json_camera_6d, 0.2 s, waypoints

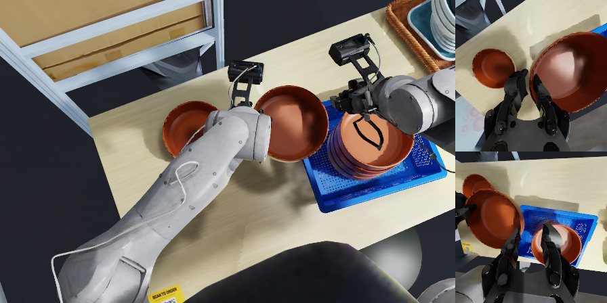R 243 -116 854, -29 -16 94, 90 -39 21, 42. L 56 -78 898, 15 -21 96, 98 11 -13, 10. Camera 1062, 0 -26 -97
{"right": {"position": [0.243, -0.116, 0.854], "rotation": [-0.333, -0.908, -0.255, 0.898, -0.388, 0.206], "gripper": 0.042}, "left": {"position": [0.056, -0.078, 0.898], "rotation": [0.081, -0.970, -0.229, 0.985, 0.113, -0.131], "gripper": 0.010}}

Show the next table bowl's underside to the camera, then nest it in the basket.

{"right": {"position": [0.220, -0.103, 0.863], "rotation": [-0.343, -0.907, -0.244, 0.897, -0.394, 0.203], "gripper": 0.043}, "left": {"position": [0.056, -0.078, 0.897], "rotation": [0.082, -0.970, -0.230, 0.985, 0.114, -0.131], "gripper": 0.000}}
